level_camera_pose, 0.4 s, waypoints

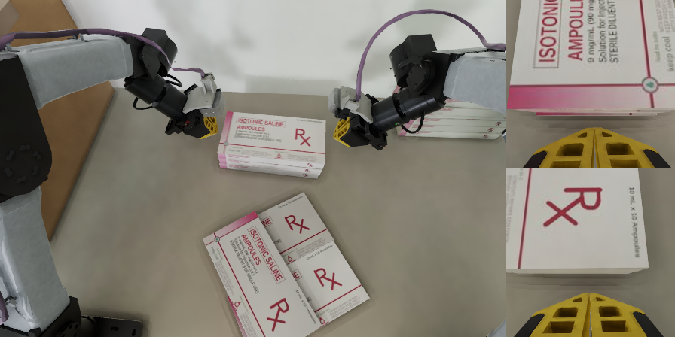R 166 489 339, -64 77 10, 13 -2 99, 0. L -108 493 365, 64 76 -9, -13 -1 -99, 0. Camera 560, -3 88 47, 100 4 0
R542622335436577510513498599000 L473623341564576491487499401000

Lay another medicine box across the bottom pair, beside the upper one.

R540624333437577508513500599000 L473624341563577492488500401000
